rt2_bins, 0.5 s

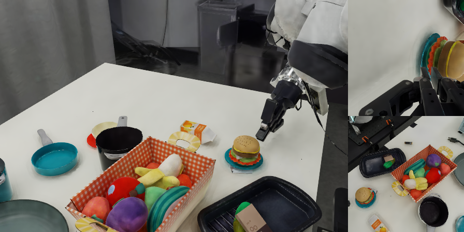R 385 -408 41, 26 76 -60, 20 56 80, 11. Camera 298 379 556, 35 -78 -52, -91 -40 0

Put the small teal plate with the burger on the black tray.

0 129 131 120 128 128 128 221
